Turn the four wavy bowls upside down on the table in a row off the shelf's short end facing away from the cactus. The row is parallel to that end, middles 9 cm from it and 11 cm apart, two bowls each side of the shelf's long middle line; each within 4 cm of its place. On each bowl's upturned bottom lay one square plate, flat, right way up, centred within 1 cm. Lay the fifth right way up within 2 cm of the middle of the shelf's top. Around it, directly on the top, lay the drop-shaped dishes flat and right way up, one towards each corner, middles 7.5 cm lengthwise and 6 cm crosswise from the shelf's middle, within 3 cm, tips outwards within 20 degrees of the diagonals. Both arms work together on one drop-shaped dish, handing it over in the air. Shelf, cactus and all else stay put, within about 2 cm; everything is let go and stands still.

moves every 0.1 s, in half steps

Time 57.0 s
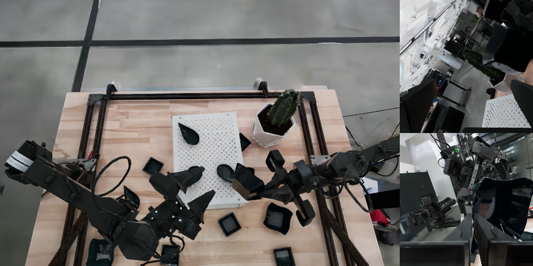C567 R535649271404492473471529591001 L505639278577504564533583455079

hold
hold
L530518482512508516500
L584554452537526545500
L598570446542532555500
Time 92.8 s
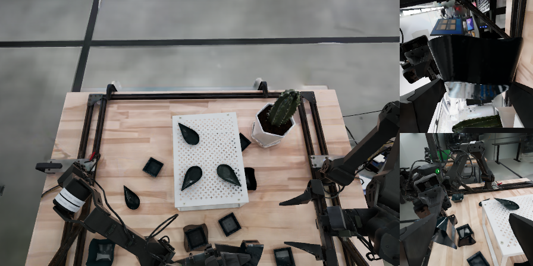C567 R548650255403526500503511599078 L527675238598505522490597523069

L404570463583544557490
L384588476587548559490
L368598492585552557490
L358606507580554554490
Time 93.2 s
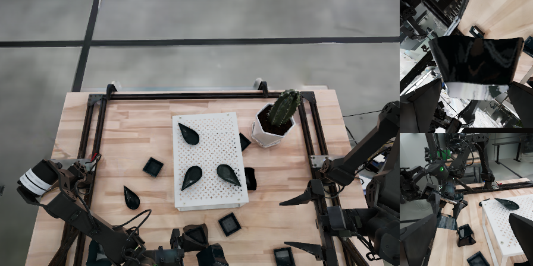C567 R548650255403526500503511599078 L503692234592539499476559577068

L356602522572554551490
L363594531561550546490
L380582535548542538490
L405560531534534528490
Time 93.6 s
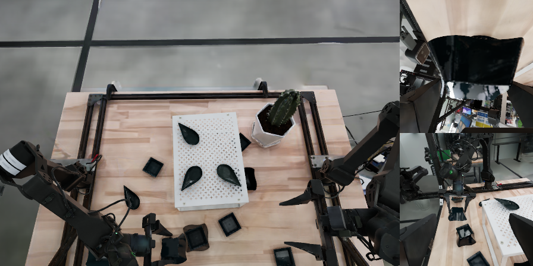C567 R548650255403526500503511599078 L476708241575566491493520598068

L442536520521520517490
L477516509509508507490
L496502503
hold
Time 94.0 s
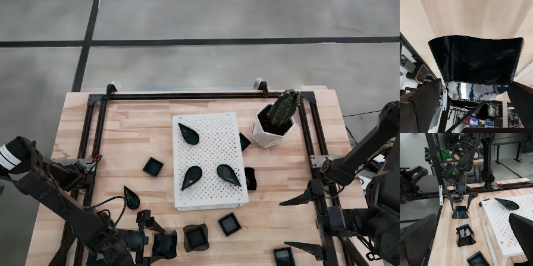C567 R548650255403526500503511599078 L471711243570570491499514599068

hold
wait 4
L499516504509500505490
L494546515524500515490
L491552519527498519490
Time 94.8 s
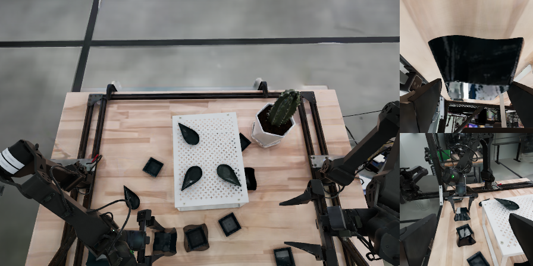C567 R548650255403526500503511599078 L470716245566575498498505600068

L493530511516500510490
L498506502
hold
hold
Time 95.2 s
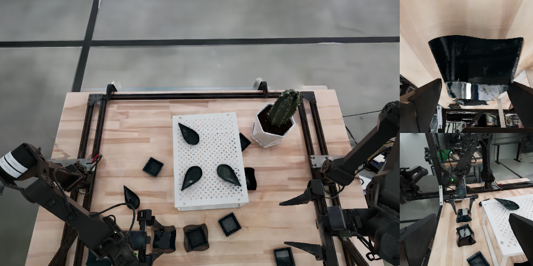C567 R548650255403526500503511599078 L470719245564577501498500600068

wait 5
L502518500
L506534501500498498490
L504532501
L502522500
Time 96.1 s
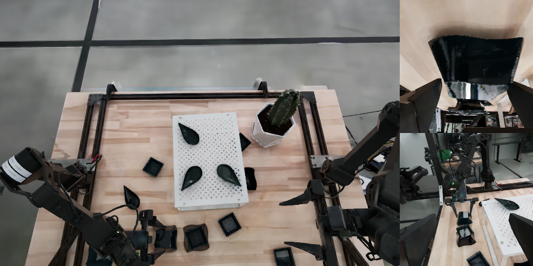C567 R548650255403526500503511599078 L470724246565576502497500600068

L500514498
L502508500
L500506500500500500514
L500502500500500500513
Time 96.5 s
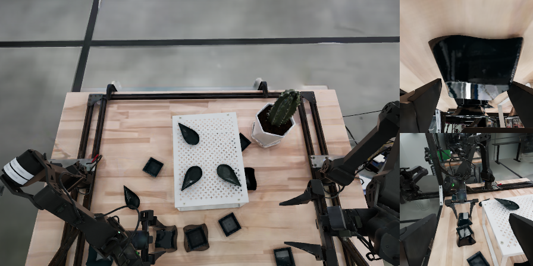C567 R548650255403526500503511599078 L470725246565576502497500600073

L500500500500500500511
hold
hold
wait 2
L492480501
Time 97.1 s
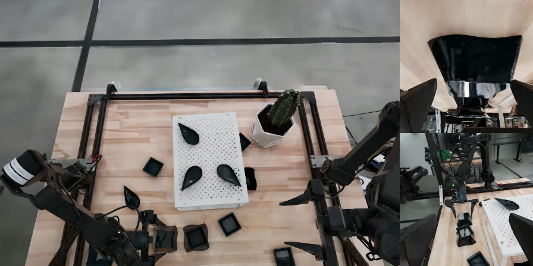C567 R548650255403526500503511599078 L470725246565576502497500600079

L484460500
L484460500493506509500
L488476502487512520500
L488482504481516525460
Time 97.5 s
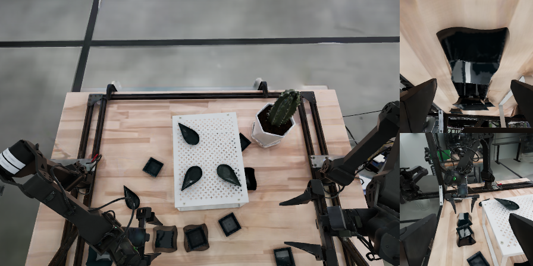C567 R548650255403526500503511599078 L467718246558581494501506600073

L484482504481518525460
L483480506483518525465
L481480507483518525485
L481480507483518525495
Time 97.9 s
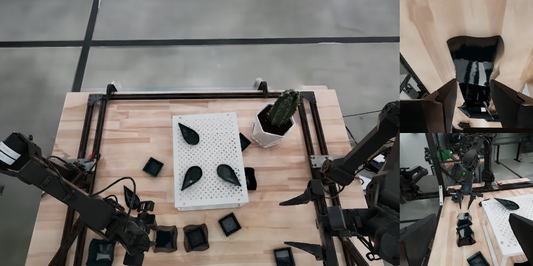C567 R548650255403526500503511599078 L464715248541588478510520598033

L479480509483518526500
L479478509481516525500
L479476511481516525500
L489486506490510514500
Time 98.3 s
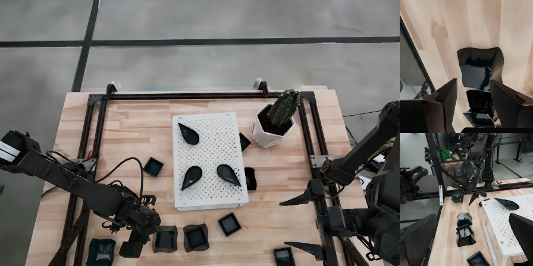C567 R548650255403526500503511599078 L460711249523590463516534593033

L496494501497504505500
hold
hold
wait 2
L477508497497500510500
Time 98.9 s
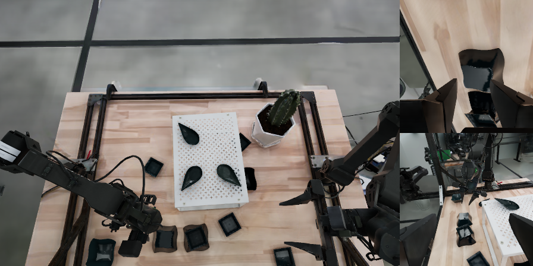C567 R548650255403526500503511599078 L459710249521590463516535592033

L416524493492502533500
L350540492490502562500
L316536497493498578500
L329520503494496574500
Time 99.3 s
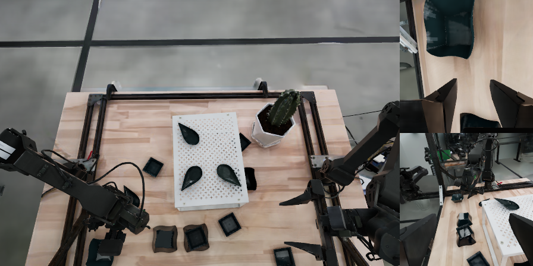C567 R548650255403526500503511599078 L431716249484589458498543590033

L384508506497496551500
L450502505499498522500
L490500501
hold
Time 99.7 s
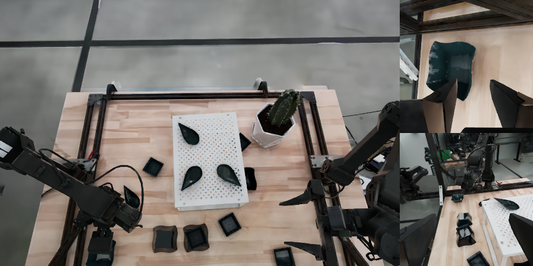C567 R548650255403526500503511599078 L420716249471585457490543590033

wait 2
L494518489
L489538477
L487544478
L489538479
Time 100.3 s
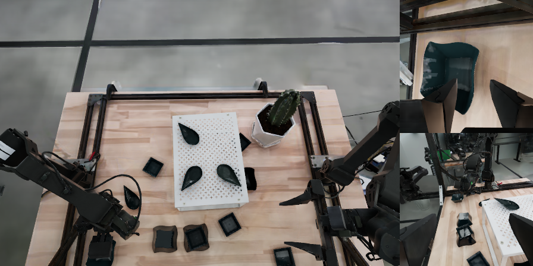C567 R548650255403526500503511599078 L419723245471585457490542590033

L492530485
L490524487
L495514493500498500467
L498506498500498500468
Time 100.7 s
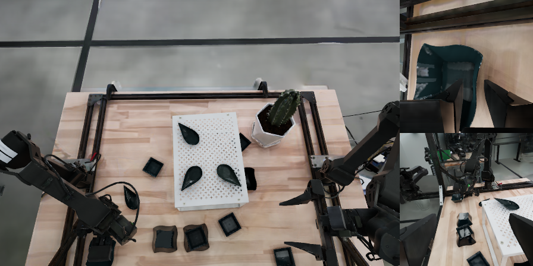C567 R548650255403526500503511599078 L417727243471585456490543590011

L500502502500498500481
hold
hold
hold
L505482509
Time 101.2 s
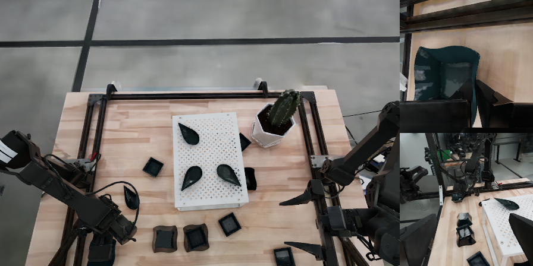C567 R548650255403526500503511599078 L417726243471585456489543590001

L513466518
L524450525494496485500
L528446526486490474500
L536442525482486468500
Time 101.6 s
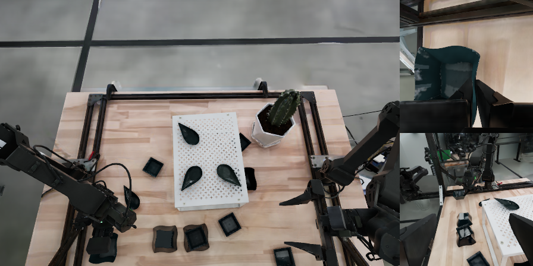C567 R548650255403526500503511599078 L422717248483585450490549587001

L540442525482486468500
L548442524482488468500
L552442523482488468500
L557438520481488466500
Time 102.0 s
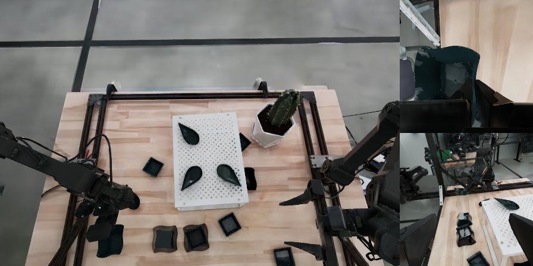C567 R548650255403526500503511599078 L432706253506579439495561579001

L559438520483488466500
L565436519482488468500
L567434519482488468500
L571434518481488466500
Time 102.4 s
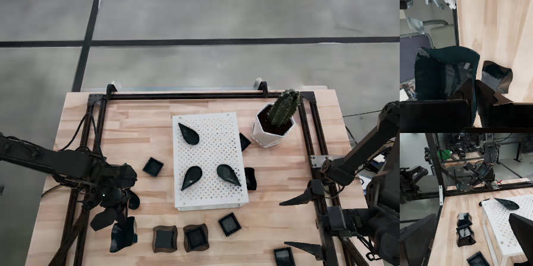C567 R548650255403526500503511599078 L445693256529567431503571570001

L571434518481488466500
L573434518482486468500
L575434518482488468500
L579434515481488466500
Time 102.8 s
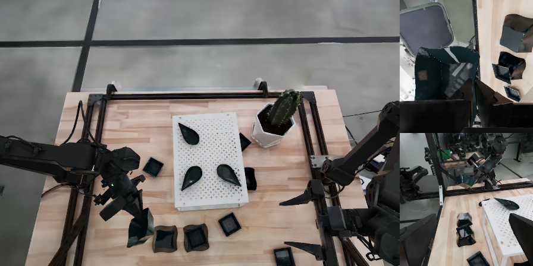C567 R548650255403526500503511599078 L460681260548549427514577562001

L579434515481488466500
L581432515482488468500
L581432517482488468500
L583430517481488466500
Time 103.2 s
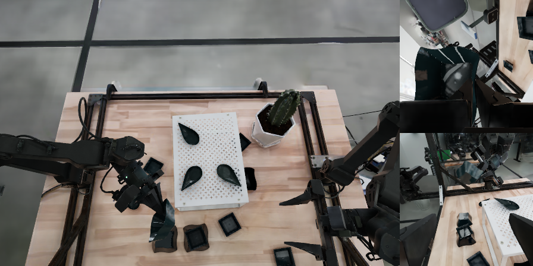C567 R548650255403526500503511599078 L477668263563527428527580553001

L585430515481488466500
L587430516481488466500
L587430516482488468500
L587430518482486468500
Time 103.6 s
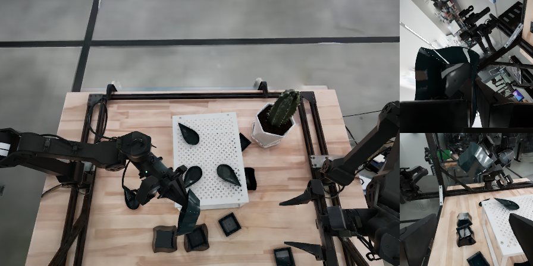C567 R548650255403526500503511599078 L495655266573502432541579546001

L587428516479486467500
L587428516479488467500
L589428516481488466500
L587428516481488466500
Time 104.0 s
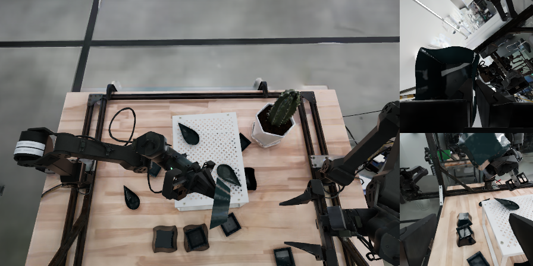C567 R548650255403526500503511599078 L514642270577477440554574541001

L587428516481488466500
L552456511489492481500
L517486504497498494500
hold
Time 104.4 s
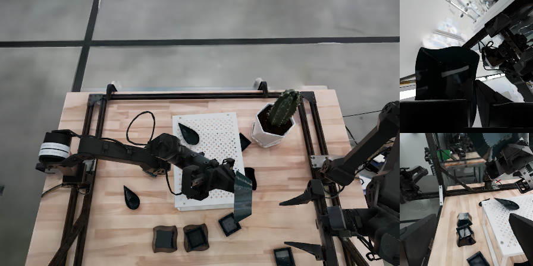C567 R548650255403526500503511599078 L523635271576465445560570539001

hold
hold
hold
R489480510513500504500
R481460521527498508500
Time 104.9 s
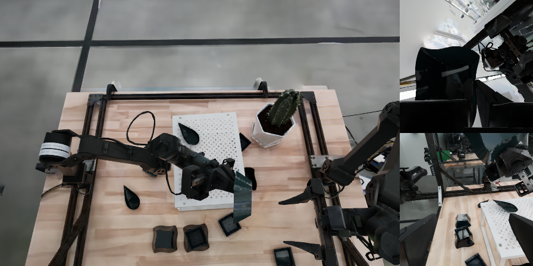C567 R547648256403524501502505600078 L523635271576465445560570538001

R475450526536496511500
R475450526534496511500
R473452524534496511500
R475450524534496511500
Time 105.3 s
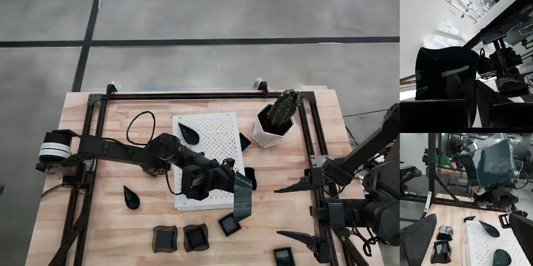C567 R541639261401516503500481598078 L523635271576465445560570539001

R475450524534498511500
R475450524534498511500
R475452526534496511500
R475452524536496511500
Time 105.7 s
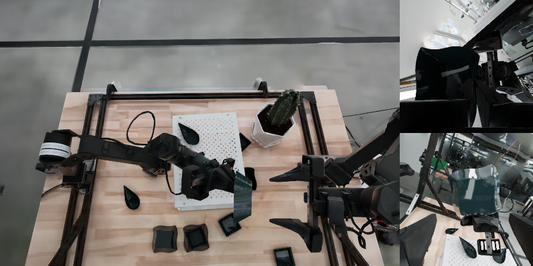C567 R536629266400508503499459591078 L523635271576465445560570539001

R484472514521498507500
R495488505506498503500
hold
hold
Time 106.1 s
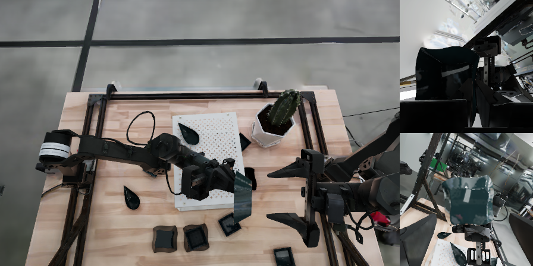C567 R535627267400505502499454589078 L523635271576465445560570539001

hold
hold
R492502499
R484504498
R482502500
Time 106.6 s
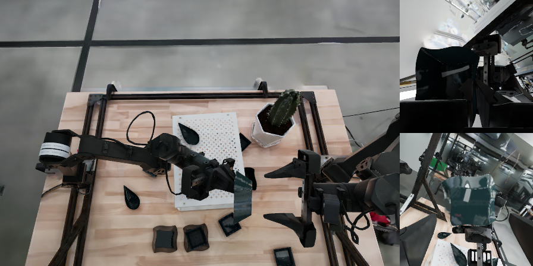C567 R533627267400506502499453588078 L523635271576465445560570539001

R484498498
R486500500
R488500500
R488500500
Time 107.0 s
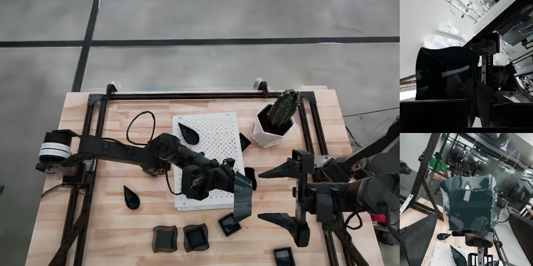C567 R530627267400506502499454589078 L523635271576465445560570539001

R490498499
R490498499
R490500499
R490498499500502502500
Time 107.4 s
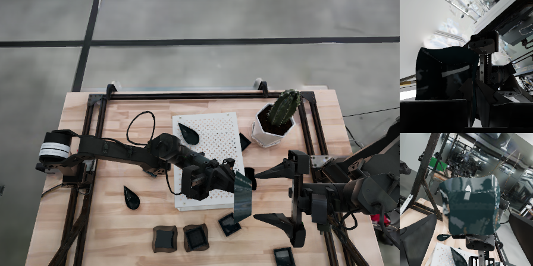C567 R528628267400506502499454589078 L523635271576465445560570539001

R490498499
R490500499
R490500501
R492498501
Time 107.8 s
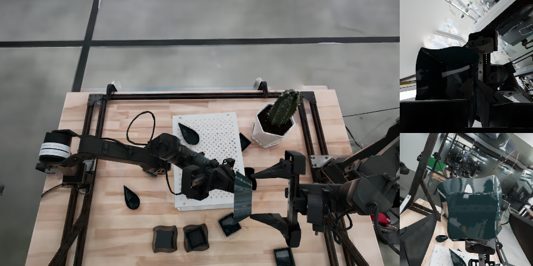C567 R526628267400505503500453589078 L523635271576465445560570539001

R492498499
R490498499
R492498499
R496498501498500500460
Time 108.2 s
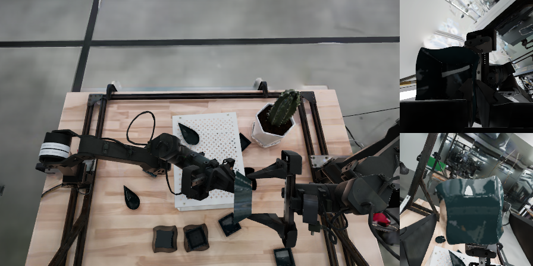C567 R524628267400505503500454589073 L523635271576465445560570539001

R498498500498500500460
R500498500500500500460
R500498500500500500460
R500498500500500500460
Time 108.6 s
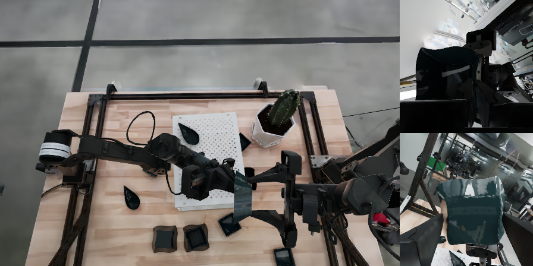C567 R524628267400505503500454589063 L523635271576465445561570539001

R500498500500500500460
hold
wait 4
L500500500500500500524
L500500500500500500524
